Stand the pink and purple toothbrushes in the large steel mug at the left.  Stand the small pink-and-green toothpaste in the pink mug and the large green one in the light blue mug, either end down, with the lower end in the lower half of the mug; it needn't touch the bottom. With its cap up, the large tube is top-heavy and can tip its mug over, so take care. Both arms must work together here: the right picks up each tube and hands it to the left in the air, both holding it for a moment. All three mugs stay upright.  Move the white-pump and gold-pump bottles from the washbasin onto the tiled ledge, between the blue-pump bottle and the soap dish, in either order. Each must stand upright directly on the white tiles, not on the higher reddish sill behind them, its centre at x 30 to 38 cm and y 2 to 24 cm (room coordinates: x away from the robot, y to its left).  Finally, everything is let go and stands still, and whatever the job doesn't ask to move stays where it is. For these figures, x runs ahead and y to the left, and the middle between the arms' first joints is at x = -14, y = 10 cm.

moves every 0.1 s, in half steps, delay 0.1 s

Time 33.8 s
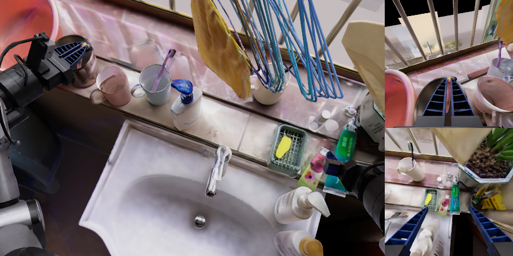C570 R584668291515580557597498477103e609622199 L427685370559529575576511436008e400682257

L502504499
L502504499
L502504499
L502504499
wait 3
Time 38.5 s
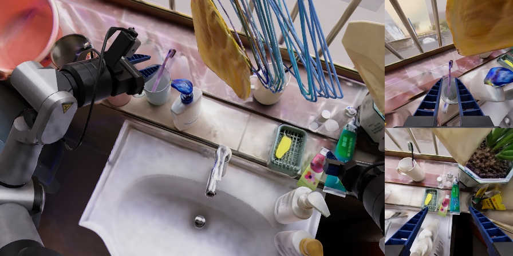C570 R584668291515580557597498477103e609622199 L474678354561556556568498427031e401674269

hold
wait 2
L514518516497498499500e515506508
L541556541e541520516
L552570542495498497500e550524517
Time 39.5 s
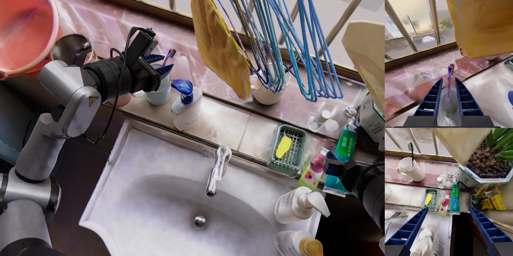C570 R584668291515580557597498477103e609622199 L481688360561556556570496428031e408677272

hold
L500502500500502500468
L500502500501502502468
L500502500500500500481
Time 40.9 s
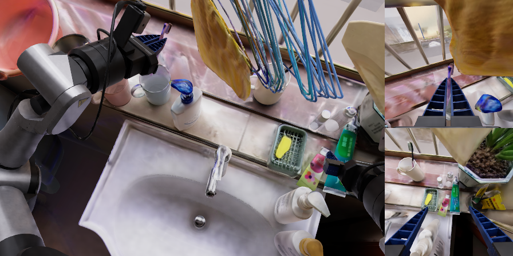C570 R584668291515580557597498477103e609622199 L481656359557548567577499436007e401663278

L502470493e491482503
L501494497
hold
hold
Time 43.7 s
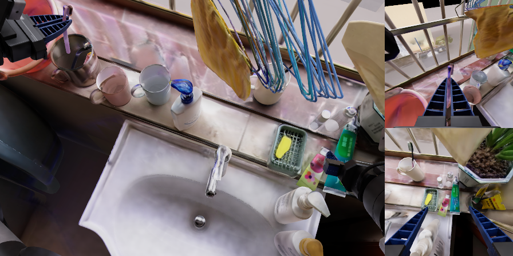C570 R584668291515580557597498477103e609622199 L429653365568538562565508424007e388661264

L498710501e533596459
L504690488493500498493e531582460
L503590491e516538480
L500516500
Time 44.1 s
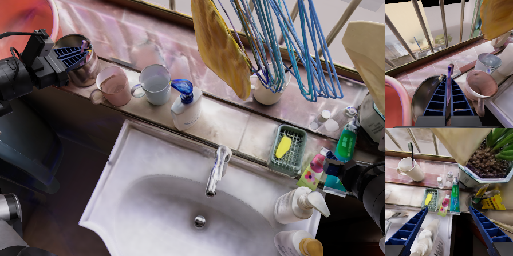C570 R584668291515580557597498477103e609622199 L429685365569539561564506424007e392672260

hold
hold
hold
L498500501500498500525
L500500500500498500525
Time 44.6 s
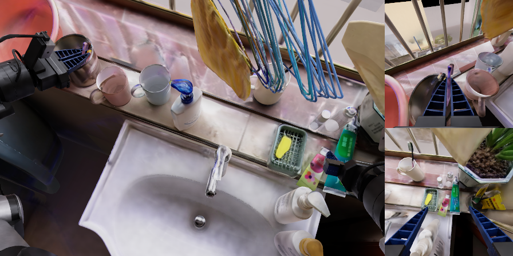C570 R584668291515580557597498477103e609622199 L429685365568539562565507424012e392673259

L502500499500500500519
hold
hold
hold
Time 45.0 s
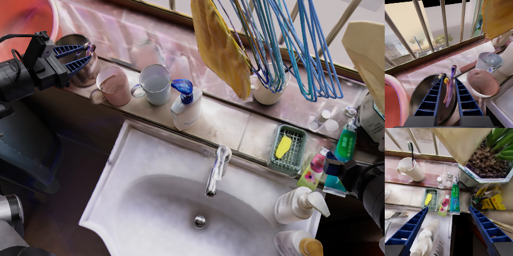C570 R584668291515580557597498477103e609622199 L429685365568539562565507424030e392672259

hold
L496490495
L491480492
L489472491
L489472491
L492484494
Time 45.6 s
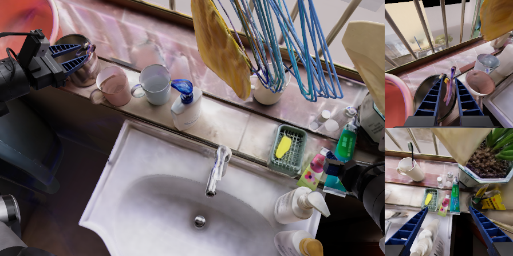C570 R584668291515580557597498477103e609622199 L427680363568539562565506424030e391672258

L497494497
L499498498
hold
hold
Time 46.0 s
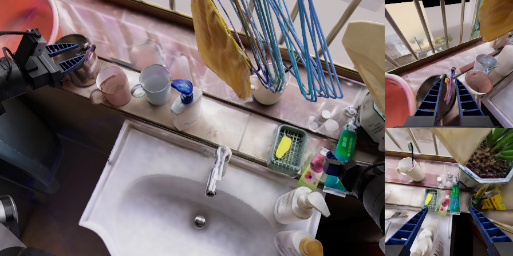C570 R584668291515580557597498477103e609622199 L427680363568539562565507424030e390671258

hold
L497492499e497498499
L493468492501498496500e489492493
L490434482501496489500e478482484
L488406470498496488500e470472479
L494388458497496486500e464462474
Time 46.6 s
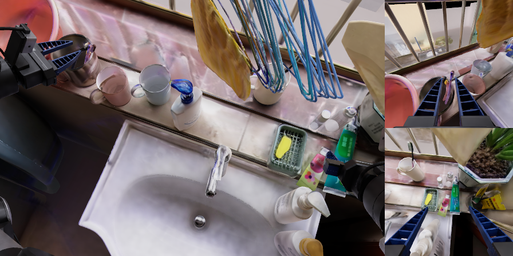C570 R584668291515580557597498477103e609622199 L426668359569535563567501426030e386667255

L511376444496500487500e461454471
L529376429492504488500e460446469
L549382414490508489500e463440470
L567400404485512492500e467438471
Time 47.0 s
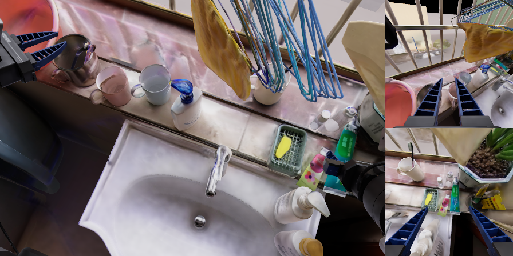C570 R584668291515580557597498477103e609622199 L431642345575531559565488425030e379657250

L580422397480514498500e472436478
L587444393477516501500e477436482
L585468396476516504500e482442485
L577486403475514506500e488448489
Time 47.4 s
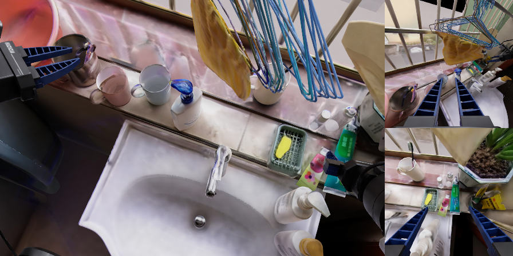C570 R584668291515580557597498477103e609622199 L449630324581538545556474422030e374645246

L564498415477512508500e492456494
L546504436484510508500e495468497
L528506463491506505500e497480499
L510504486e499492498
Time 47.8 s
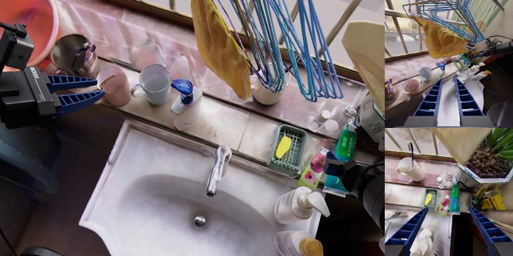C570 R584668291515580557597498477103e609622199 L459630310582546534552466422030e373638245

L503502497
hold
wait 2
R496486474503490503500
R493472448507482508500
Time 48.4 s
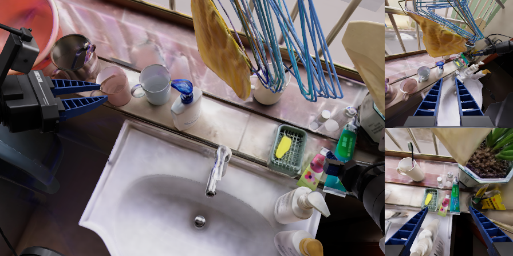C570 R583668290511580558598500481103e608618193 L459630310582547534552466422030e373637245

R501466434509480508500
R501472432508480506500
R502476432508482504500
R506484429506482504484
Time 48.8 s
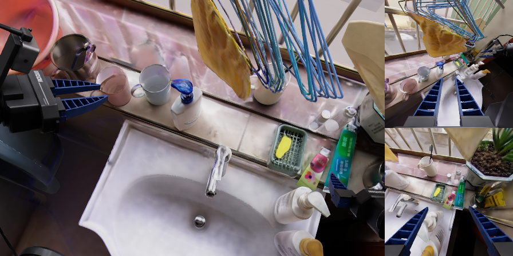C570 R579660277494576565600508499103e602602170 L459630310582547534552466422030e373637245

R509490425506482504484e422446406
R502486436508484506490
R494488439513482506500
R487494435513478506500
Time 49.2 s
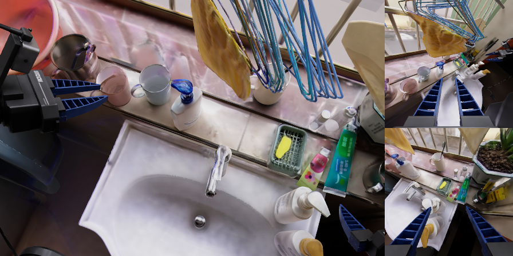C570 R579659263482572567598511515087e588592152 L459630310582547534552466422030e373637245

R489498442509482508500
R486504446511480507500
R484514440515476506500
R489514453510482505500
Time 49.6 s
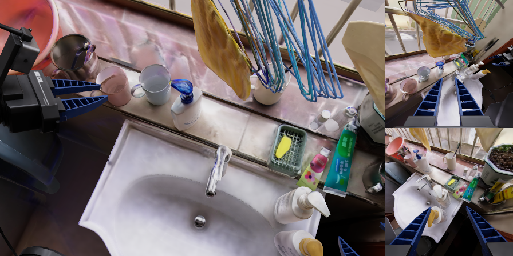C570 R576660251468566568594512533087e584599141 L459630310582547534552466422030e373637245

R484524459512482504500
R480536454516476503500
R485532461511482507500
R487538473512484504500
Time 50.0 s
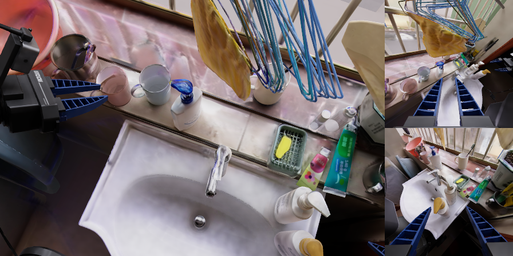C570 R572666242456559568587511548087e581607135 L459630310582547534552466422030e373637245

R484552478515480501500
R482552479512482504500
R489546491509486503500
R491540499509490501500e523486524
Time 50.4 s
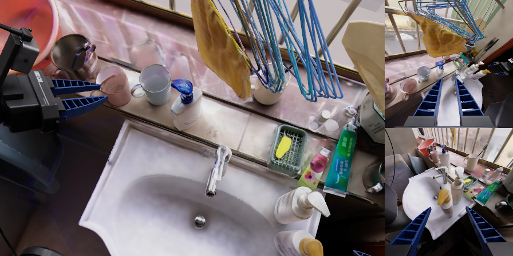C570 R569676238447552567580506560087e584611135 L459630310582547534552466422030e373637245

R494534502508492499500e525458538
R496536495503496501500
R496530495501496502500
R497524497
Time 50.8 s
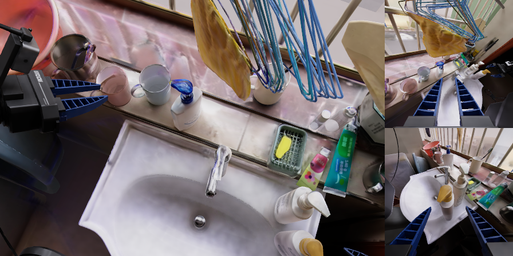C570 R568681239444548567577501564087e588607141 L459630310582547534552466422030e373637245

R499518498500498500500
R499514498
R499514498502498499500
R499514498
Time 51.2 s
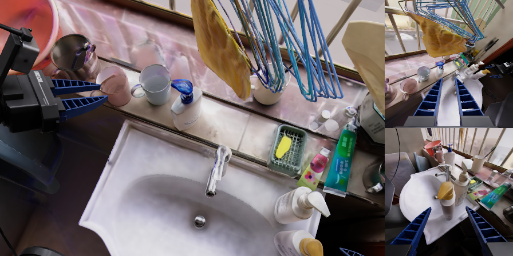C570 R567683239443547567576500565087e591605144 L459630310582547534552466422030e373637245

R499516498500498500500
R499512498
R499506498
Re503492509
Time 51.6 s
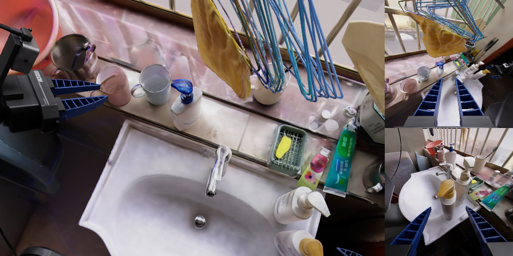C570 R567685239442547566575500566087e592604147 L459630310582547534552466422030e373637245

Re503492509
hold
hold
hold
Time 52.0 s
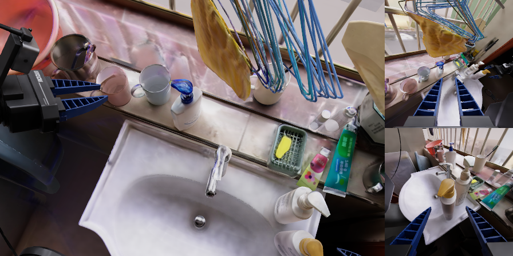C570 R567685239442547566575500566087e592603148 L459630310582547534552466422030e373637245

hold
R494510508
R488518515
R479524520
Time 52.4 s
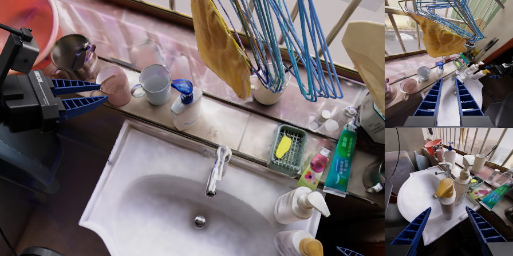C570 R567687240442548566575500566087e594604150 L459630310582547534552466422030e373637245

R476526523e529504541
R472532522
R472538522
R473534522
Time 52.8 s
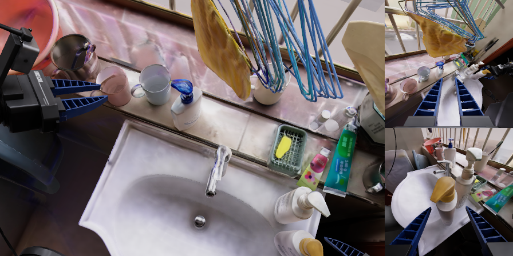C570 R562694246443548567576499565087e599606157 L459630310582547534552466422030e373637245

R473530522501498502500
R478524516
R482522510
R490514508
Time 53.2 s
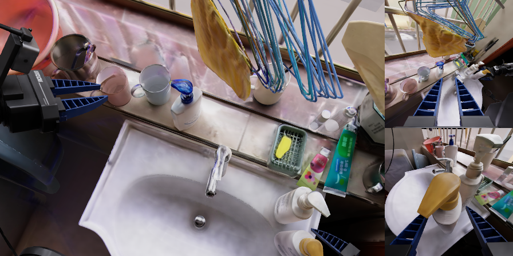C570 R558698250442547567575499566087e603609163 L459630310582547534552466422030e373637245

R492510503
R498506501500500500460
R499504498500500500460
R499502498498500501460
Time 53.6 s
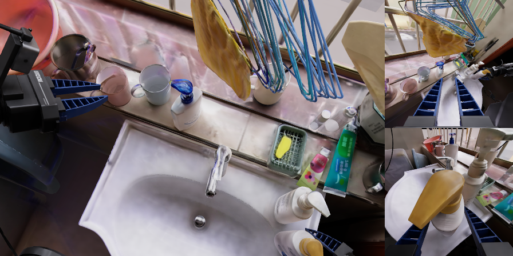C570 R558699250442547567575499566055e604609165 L459630310582547534552466422030e373637245

R499500498498500501460
R502500499500500500460
R502502499500500500460
R500500500500500500460
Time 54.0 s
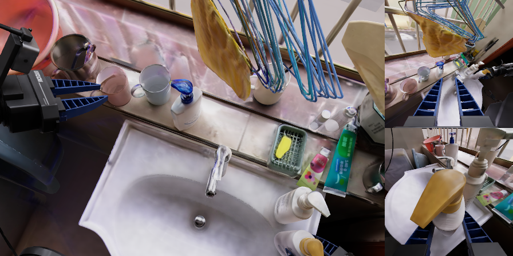C570 R558699250442547566575500566050e604609165 L459630310582547534552466422030e373637245

R500486500
R500470500
R499438503
R497416505e466450467
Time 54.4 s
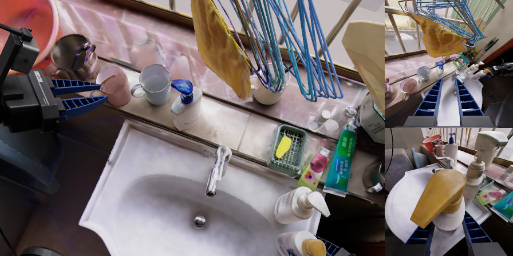C570 R558695250442548566575501566050e602607162 L459630310582547534552466422030e373637245

R497440505e476462485
R496480499
R496496499
R496494501
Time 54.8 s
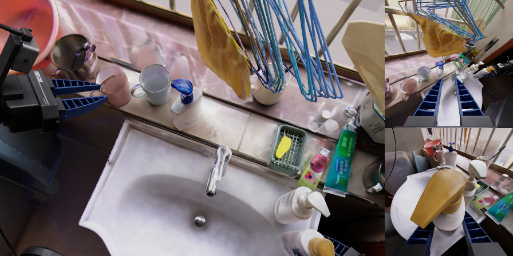C570 R558688250442548566575500566050e599602159 L459630310582547534552466422030e373637245

R496496499
R496496501
R496496501
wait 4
R498486501
R496474501
R475450508500492500490
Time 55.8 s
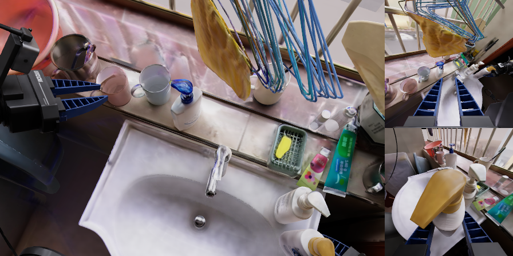C570 R557684250442547566575500566050e598601158 L459630310582547534552466422030e373637245

R454432515500484500490
R437424532504478499490
R432430544503478497490
R444448553501482497490
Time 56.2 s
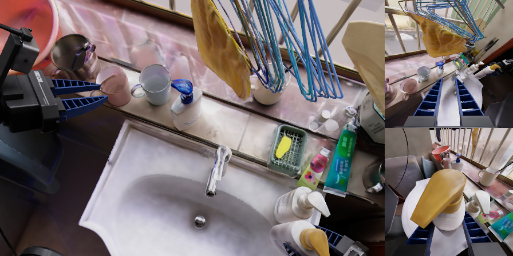C570 R546671256433547558566501575050e598599160 L459630310582547534552466422030e373637245

R458462558504488499490
R473474553504492499490
R484482558
R492488572
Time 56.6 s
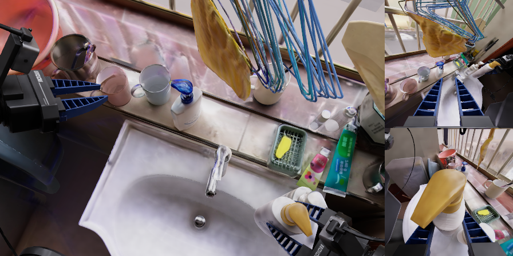C570 R539665266430547553560501580050e603604169 L459630310582547534552466422030e373637245

R495488580
R495492580
R498498581
R497502579
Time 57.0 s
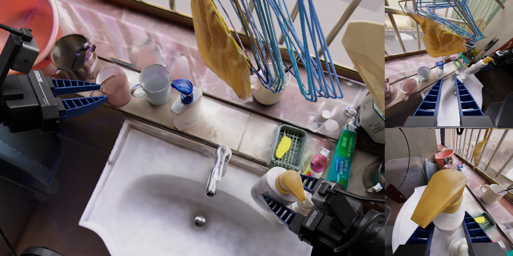C570 R538665281430547553561500580050e608613182 L459630310582547534552466422030e373637245

R496508577
R494514576
R494518576
R489520573
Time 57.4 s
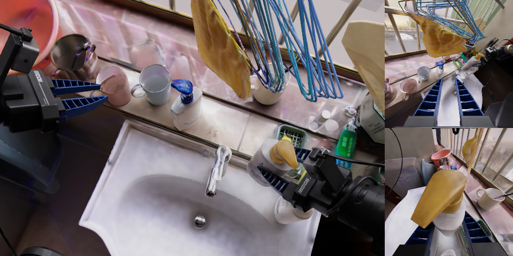C570 R536668295430547553560500580050e609621196 L459630310582547534552466422030e373637245

R486522572501500502490
R484524571501498502490
R481528570502498499490
R479530568502496499490
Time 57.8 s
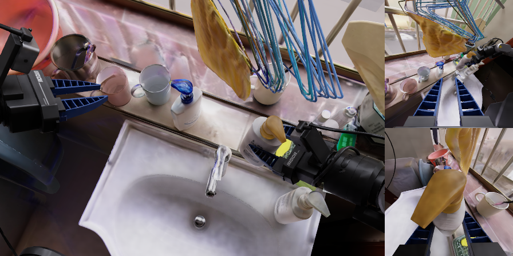C570 R533674308429547552559501581050e606628210 L459630310582547534552466422030e373637245

R475530565e472544566
R475532565503498501490
R473530559501496502490
R480530553
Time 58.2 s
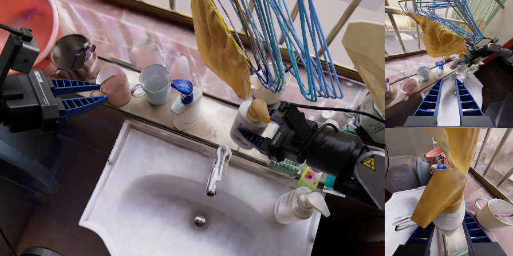C570 R528681319427547549556501583050e601635222 L459630310582547534552466422030e373637245

R485518543503498501490
R487518532
R488516527
R491514522
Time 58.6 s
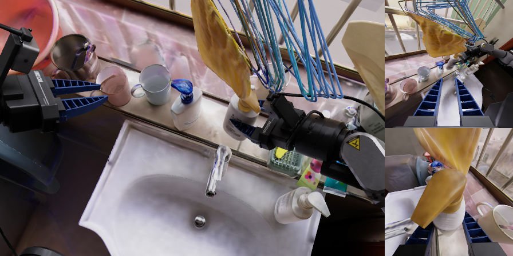C570 R524686326426547548554501584050e596640229 L459630310582547534552466422030e373637245

R494512519502500499490
R495512516
R496508514
R497504511
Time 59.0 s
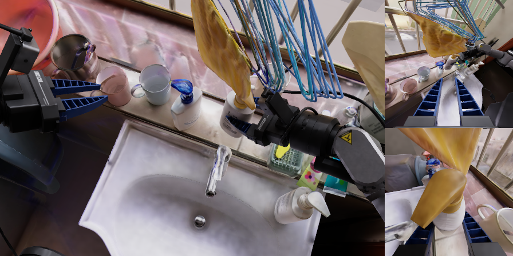C570 R523688328425547548554501584050e593642231 L459630310582547534552466422030e373637245

R501506508
R500508506
R501510504
R501510504
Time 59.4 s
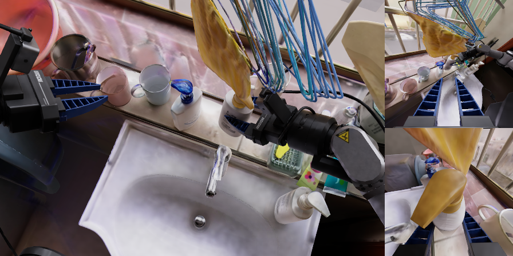C570 R522689328425547547554501584050e592642232 L459630310582547534552466422030e373637245

R504506505
R504502505
R504502505
R504502505
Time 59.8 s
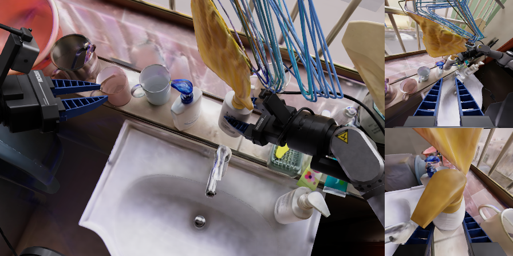C570 R522690329425546548554500584050e592643232 L459630310582547534552466422030e373637245

R504502505
R504502505
R503502503
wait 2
R500502500500498500522
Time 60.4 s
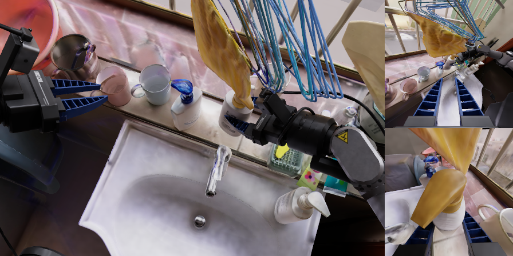C570 R523690329426546548554500584050e592643232 L459630310582547534552466422030e373637245

R500502500500498500522
R500502500498500501519
hold
hold
